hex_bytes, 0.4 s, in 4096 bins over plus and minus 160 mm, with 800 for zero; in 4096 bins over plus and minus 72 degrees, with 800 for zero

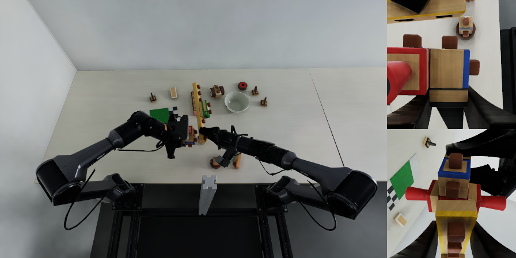R 39 690 363, -86 26 45, -36 -92 -15, 31. L -47 720 345, 45 88 15, -1 17 -99, 31. Camera 934, 0 88 48, 100 0 0

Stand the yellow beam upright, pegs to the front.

800800800800800800FFF81E8158177FD8047FFFFF
